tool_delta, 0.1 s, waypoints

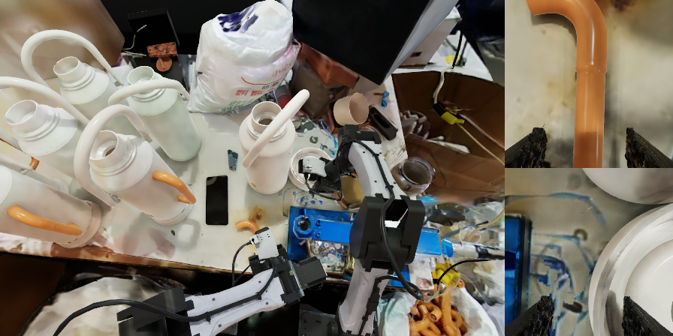R 156 733 287, -46 88 -8, 9 13 99, 46. L -8 739 76, -21 86 46, 93 3 37, 53. Camera 781, -5 90 44, 100 6 0

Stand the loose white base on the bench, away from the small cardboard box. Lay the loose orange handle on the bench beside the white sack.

R502508504494500499499 L496503519499500500499
